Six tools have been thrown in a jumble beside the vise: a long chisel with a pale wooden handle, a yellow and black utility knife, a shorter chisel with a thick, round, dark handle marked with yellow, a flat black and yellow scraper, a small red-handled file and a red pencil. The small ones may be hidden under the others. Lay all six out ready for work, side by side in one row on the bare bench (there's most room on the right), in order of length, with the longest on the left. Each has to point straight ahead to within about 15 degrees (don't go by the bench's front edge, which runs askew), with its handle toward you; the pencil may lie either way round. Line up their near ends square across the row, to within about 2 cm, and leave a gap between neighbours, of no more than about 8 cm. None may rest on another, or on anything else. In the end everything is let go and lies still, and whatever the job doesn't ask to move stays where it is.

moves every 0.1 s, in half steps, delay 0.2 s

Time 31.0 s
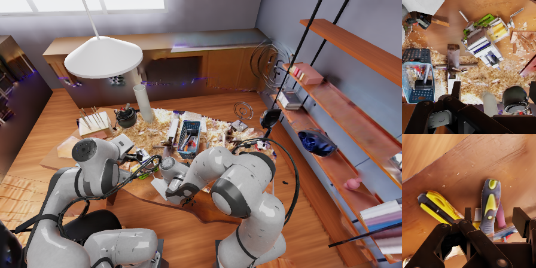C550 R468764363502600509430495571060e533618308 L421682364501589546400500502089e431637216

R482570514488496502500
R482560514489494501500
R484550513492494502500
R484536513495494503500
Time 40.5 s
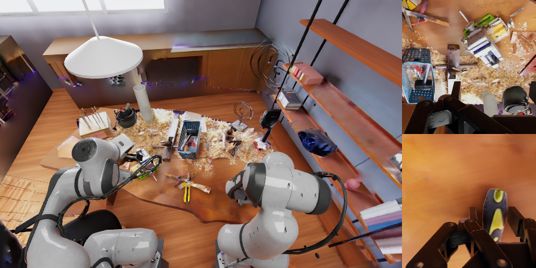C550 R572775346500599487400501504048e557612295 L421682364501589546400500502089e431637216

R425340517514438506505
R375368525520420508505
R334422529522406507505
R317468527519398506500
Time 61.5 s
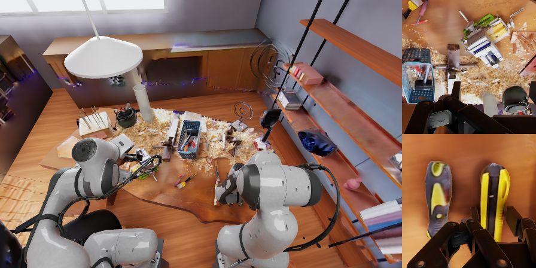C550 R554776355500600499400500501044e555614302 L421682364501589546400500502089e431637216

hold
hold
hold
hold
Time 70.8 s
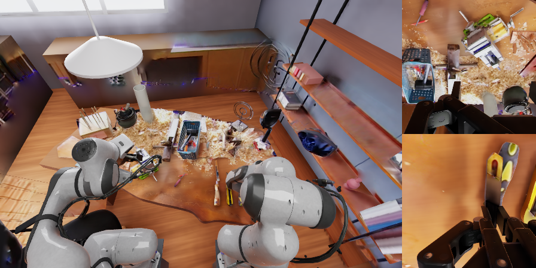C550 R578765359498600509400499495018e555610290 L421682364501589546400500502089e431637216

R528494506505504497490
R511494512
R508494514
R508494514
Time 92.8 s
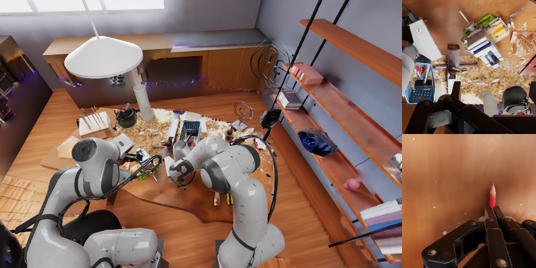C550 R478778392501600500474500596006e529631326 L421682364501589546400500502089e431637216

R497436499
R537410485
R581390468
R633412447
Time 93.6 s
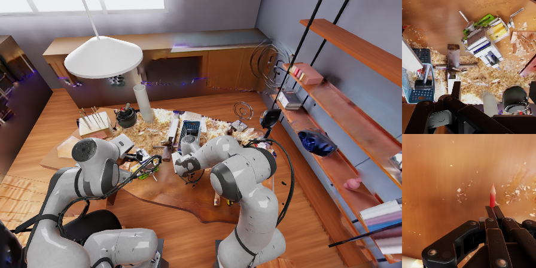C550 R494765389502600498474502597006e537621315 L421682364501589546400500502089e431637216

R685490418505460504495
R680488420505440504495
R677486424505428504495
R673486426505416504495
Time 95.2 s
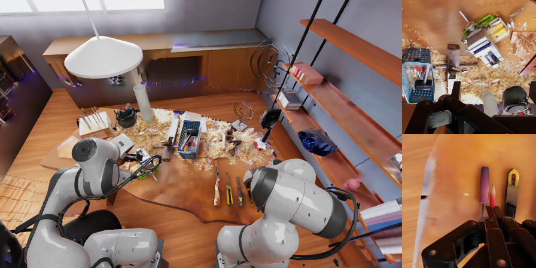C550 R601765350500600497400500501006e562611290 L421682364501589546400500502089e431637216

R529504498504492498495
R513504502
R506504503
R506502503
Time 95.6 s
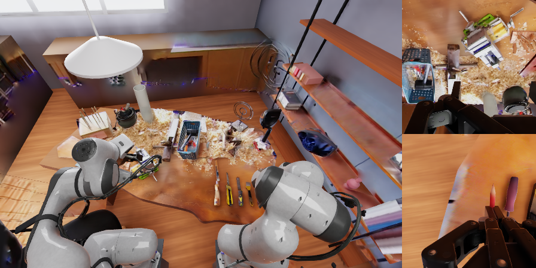C550 R609764347501600498400501495006e564611290 L421682364501589546400500502089e431637216

R506502503
R506502503
R503502501
hold
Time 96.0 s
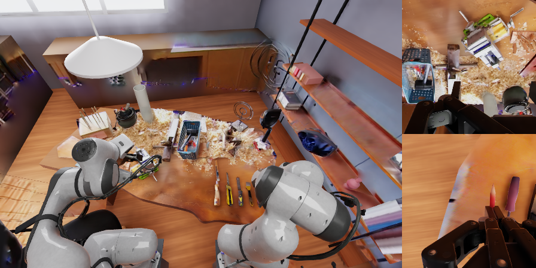C550 R610764348501600498400501494006e564611291 L421682364501589546400500502089e431637216

hold
hold
hold
hold
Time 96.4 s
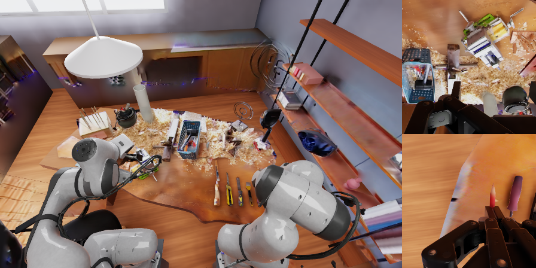C550 R611764348501600499400501494006e564611291 L421682364501589546400500502089e431637216

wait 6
R500522500500510500495
R500548500501518502495
R500564500501516502495
R502574499498508501495
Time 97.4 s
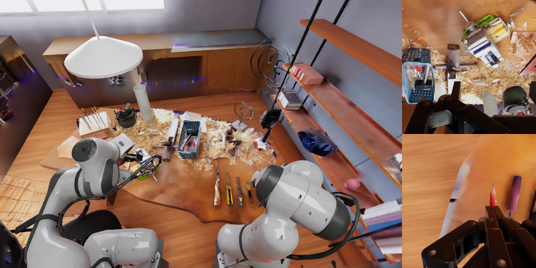C550 R610765348501600500400501496006e564612292 L421682364501589546400500502089e431637216

R506568499
R507556501
R512536505
R511520508
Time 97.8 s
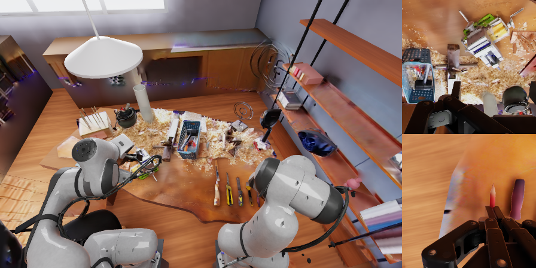C550 R609774347500600501400500502006e567614300 L421682364501589546400500502089e431637216

R512510510
R509506509
R506506508500498500514
R506506508500498500514
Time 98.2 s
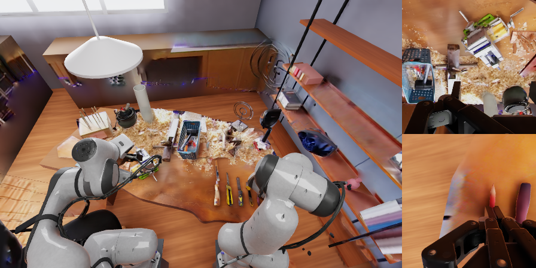C550 R609776347500600500400500502006e568616304 L421682364501589546400500502089e431637216

R506506506498498501513
R505506504
R503504501
hold
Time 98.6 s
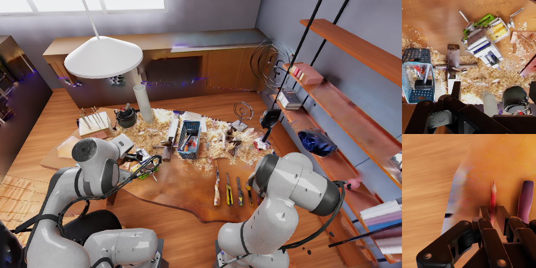C550 R610777348500600500400500501020e569616305 L421682364501589546400500502089e431637216

hold
hold
R497498499
R497498499
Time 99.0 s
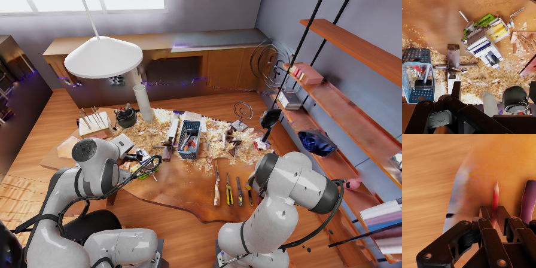C550 R610777348500600500400500501020e569617306 L421682364501589546400500502089e431637216

R497498499
R497468499
R497440499
R489388506
R476344510
R443322521504504498515
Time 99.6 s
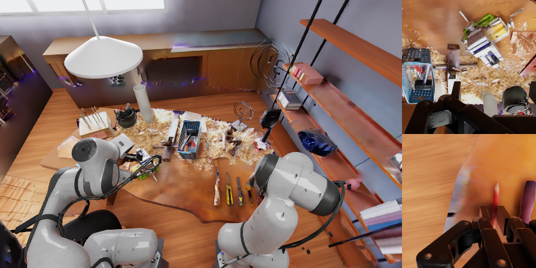C550 R611773348500600498400500499020e567615299 L421682364501589546400500502089e431637216

R416318529504506498515
R392330535501504497529
R377344538499504498519
R378356540496504497535
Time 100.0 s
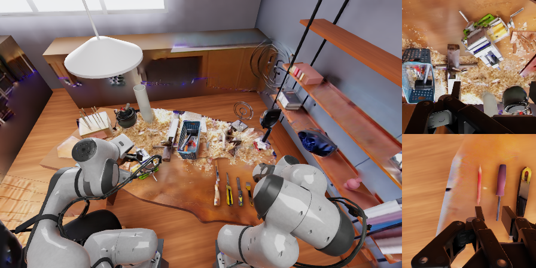C550 R605752352499600497400499500034e560610281 L421682364501589546400500502089e431637216

R384360541495504496527
R386364545495504496532
R385364548496506497522
R390374545497506499517
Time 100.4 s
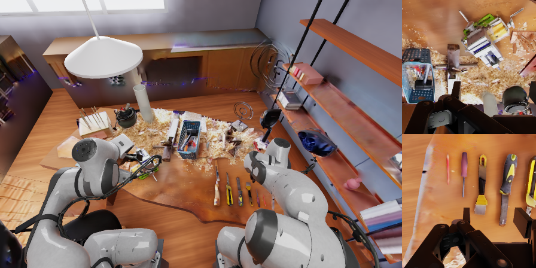C550 R585728360500600495400500499073e552610263 L421682364501589546400500502089e431637216

R396382544497506499507
R420408533497506499500
R440432527498506501500
R466462516498506501500
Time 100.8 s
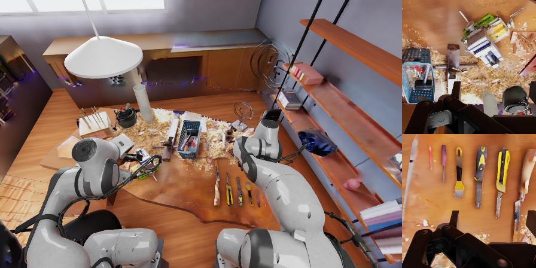C550 R571711366500600494400500498089e550611258 L421682364501589546400500502089e431637216

R482484509498508501500
R491496505500508500500
R493502504500508500500
R492502502500506500500
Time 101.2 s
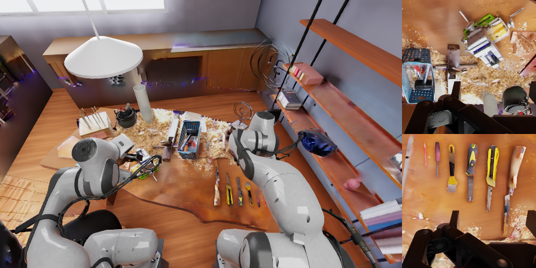C550 R566704368500600493400500498089e550611257 L421682364501589546400500502089e431637216

R492502502500506500500
R493502504
R495502503
hold
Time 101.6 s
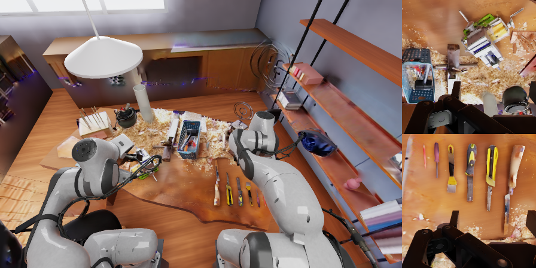C550 R566704368500600493400500500089e550611257 L421682364501589546400500502089e431637216

hold
hold
hold
hold
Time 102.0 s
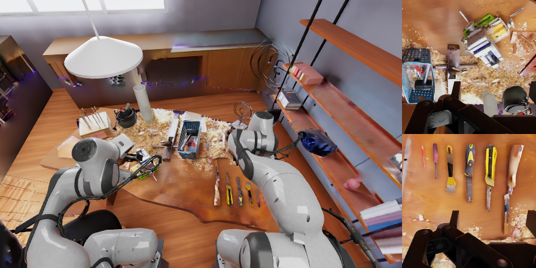C550 R565705368500600493400500501089e550611257 L421682364501589546400500502089e431637216

hold
hold
hold
hold
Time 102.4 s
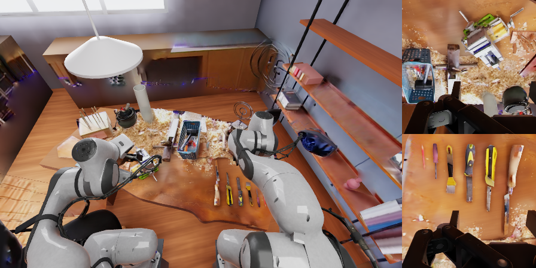C550 R565705368500600493400500501089e550611257 L421682364501589546400500502089e431637216

hold
hold
hold
hold
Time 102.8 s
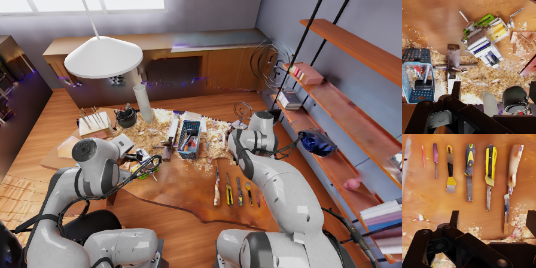C550 R565704368500600493400500501089e550611257 L421682364501589546400500502089e431637216

hold
hold
hold
hold
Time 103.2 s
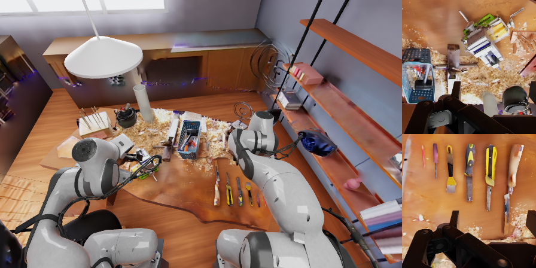C550 R566705368500600493400500501089e550611257 L421682364501589546400500502089e431637216

done
